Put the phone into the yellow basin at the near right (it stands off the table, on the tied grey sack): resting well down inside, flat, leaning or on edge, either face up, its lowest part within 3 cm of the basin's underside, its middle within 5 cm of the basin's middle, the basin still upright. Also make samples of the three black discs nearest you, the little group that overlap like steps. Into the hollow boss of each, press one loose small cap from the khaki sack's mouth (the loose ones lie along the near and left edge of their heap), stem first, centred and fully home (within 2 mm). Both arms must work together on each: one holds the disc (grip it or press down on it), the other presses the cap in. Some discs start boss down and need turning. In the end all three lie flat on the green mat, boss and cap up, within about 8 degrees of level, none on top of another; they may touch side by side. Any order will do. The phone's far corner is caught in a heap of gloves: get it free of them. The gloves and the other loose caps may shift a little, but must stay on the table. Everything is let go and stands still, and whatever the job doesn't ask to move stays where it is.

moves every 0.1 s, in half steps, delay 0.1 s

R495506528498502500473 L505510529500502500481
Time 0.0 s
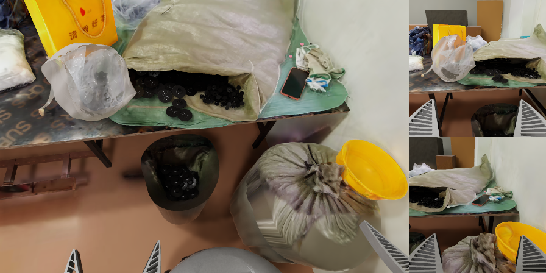C560 R610599269493535593600497509119e605553106 L478596255489535593599504510119e494550091

R492512557498504500472 L512520556502506500481
R484510575500504502488 L514522572502506500492
R487502549 L509512547
R487504549500502502500 L509510547502504500500
R485512561498504502500 L512522558502506500500
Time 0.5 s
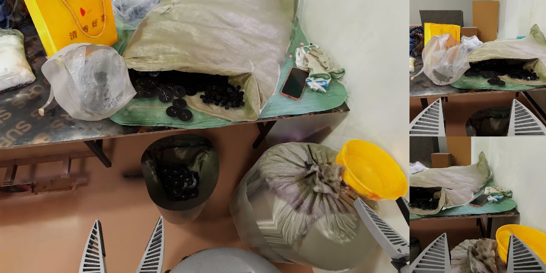C560 R610602280495536593600497506090e605568116 L481599266492534594600503507099e490564100

R482514574498504500500 L515524570502506500500
R487504549 L509514545
R487504549500502502500 L509512547502504500500
R486512559498502502500 L512522560502506500500
R482512572496504502500 L514524572502508500500
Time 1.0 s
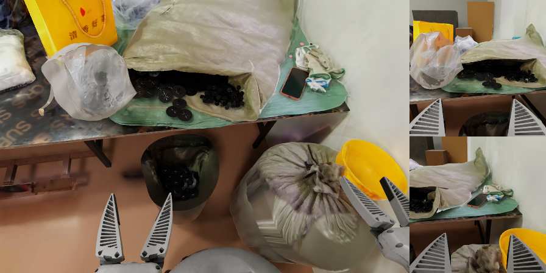C560 R608605293498538592600498503090e603583131 L483604279496532595600503503100e486577112

R487504549 L509512545
R487502549 L509512545502504500500
R485512561498502500500 L514522558502506500500
R482514572498504500500 L514524572502506500500
R485504547 L507510547
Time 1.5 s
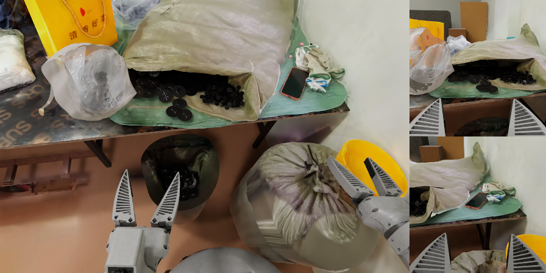C560 R606609307501541591600498500090e600592149 L486609293501531595600502498100e482586125

R485504547500502502500 L509512547502504500500
R484512559498504502500 L514522558500506500500
R482514572496504502500 L514522572502506500500
R485504547 L507510547
R485502549 L507510547502504502500
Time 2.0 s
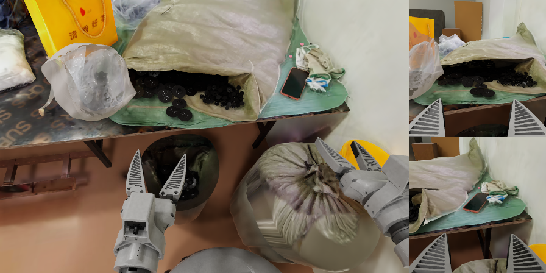C560 R604612321504542590600499496090e595596165 L489614306505530595600502494100e480592139

R483512561498502500500 L512516560502506502500
R482512572498504500500 L512518572504508500500
R483502546 L507508547
R483504546500502500500 L505510547
R483510561498504500500 L508520559
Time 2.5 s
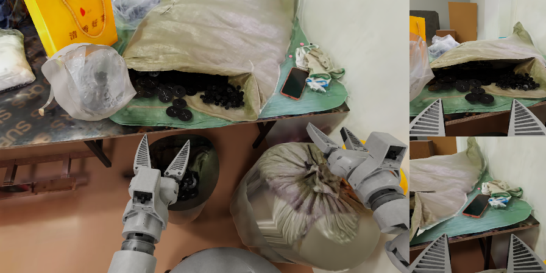C560 R602615333506544590600499494090e592597178 L491618319509529595599503490100e478595151

R478508574498504500500e490494573 L506524573
R483498548e501496548 L501510546
R483502548500500500500 L501508546
R485514561498502500500 L502520559
R484516573498502500500 L502524573
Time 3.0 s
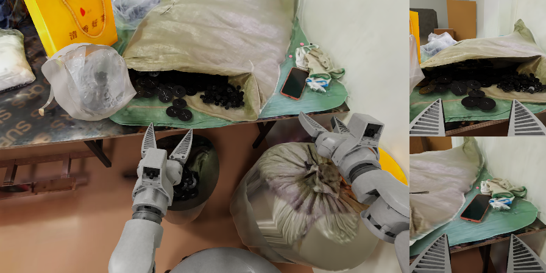C560 R600619346510547588600498490090e590595190 L493623332509529595599502490100e478596163

R491504547 L499510548
R499506546500504498500 L501510548
R506518557498506498500 L504520559
R507522569496506498500e501478566 L504524571
R511508547e507486545 L501510546
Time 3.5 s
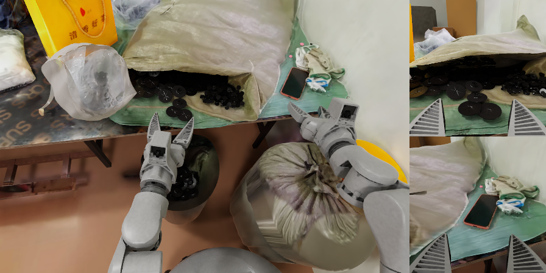C560 R597624360511549587599497489090e587591203 L494629345509529595599502490100e478596177

R511508549500504498500 L500498520
R503518561498504498500 L499496506
R503520565498506498500
R507506545
R512506538500504498500
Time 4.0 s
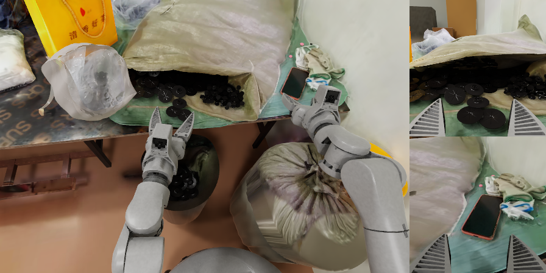C560 R597629372515550585599494486090e587586216 L494630350509529595599502490100e478595182

R514510536498504498500
R514508536498506498500
R515504530
R511502525e509486527
R514502520e512488521
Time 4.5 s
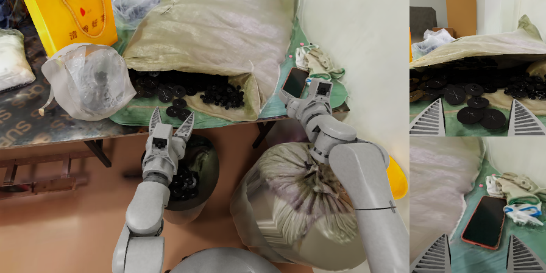C560 R598632379517551584598493484090e586581223 L494630350509529595599503490100e478595182

R504498517500502498500
R493498513
R491498513
R493498513
R493498513
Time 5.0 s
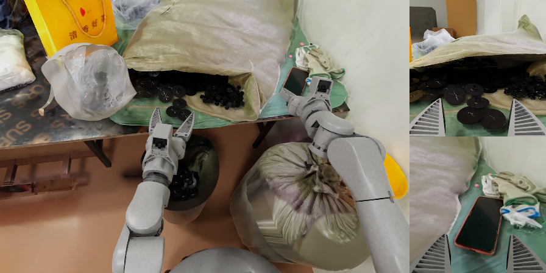C560 R600633382519552583598493482090e587579227 L494630350509529595599503490100e478595182

R493498511
R495498508
R496496504
R496496504
R496496502
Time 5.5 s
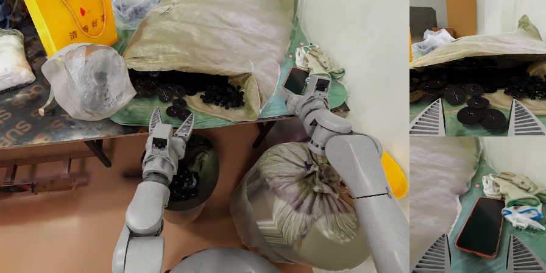C560 R599634384519552583598492482090e587577228 L494630350509529595599503490100e478595182

R496496502
R496496502
R494498501
R496498502
hold
hold
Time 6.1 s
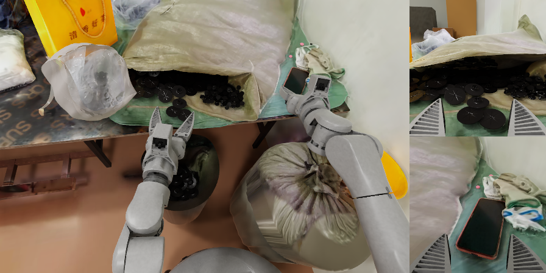C560 R599633384519551584598492482090e587577229 L494630350509529595599503490100e478595182

hold
R498502502 L502502502500500500460
R500506504498502500500 L501502506498500500460
R501506506 L501502510498500500460
R501504506 L501506510498500500474
R504506504 L501508508498500500482
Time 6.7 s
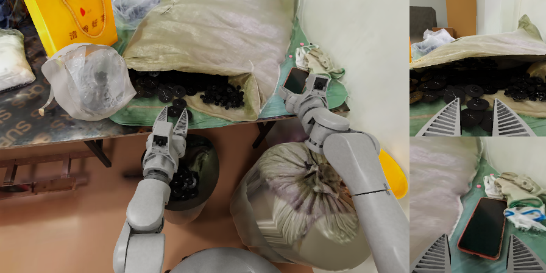C560 R599634385519552583598492482090e586576230 L494630351509529595599502490040e478595184

R506508505 L501504510
R506506505 L501504510
R505506507 L501502510
R505506507 L501502510498500502500
R508506505 L501502510
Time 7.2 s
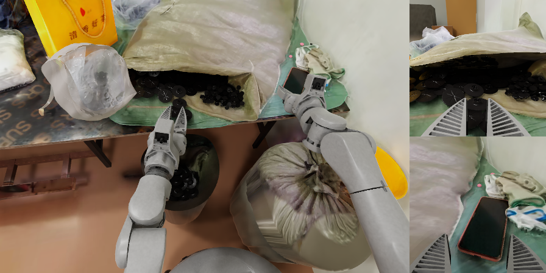C560 R598635386520552583598492482090e586575231 L494631353509530595599503490028e479594186

R508506505 L501506510
R508508505500504502500 L499508510
R508506505 L501504510
R510506505e507494509 L501502510498500500500
R511508505 L501502510
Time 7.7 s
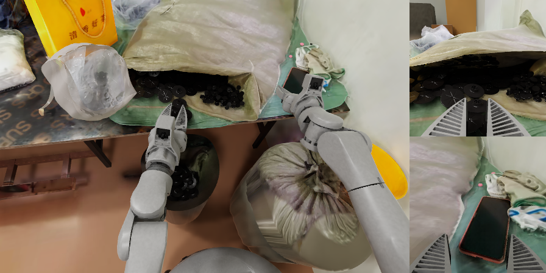C560 R598637387520552583598493481090e586573233 L494632356509531595599503490028e479593189

R510504505 L501504510
R506504505 L501506508
R504506504 L501506510
R504506504 L501504510498500500500
R502504504 L501502510
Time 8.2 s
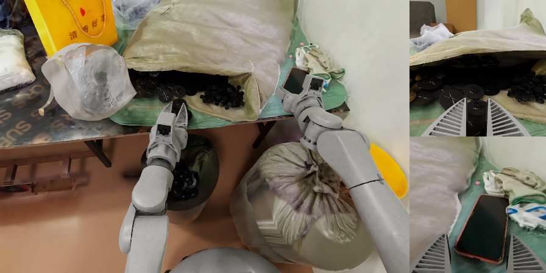C560 R600639388520552583598493481090e587571235 L495633358509532594599503490028e479593192

R502504502 L501504510
L501506508
R502504500 L501504510498500500500
R502504502 L501502510
R502504502 L501504510
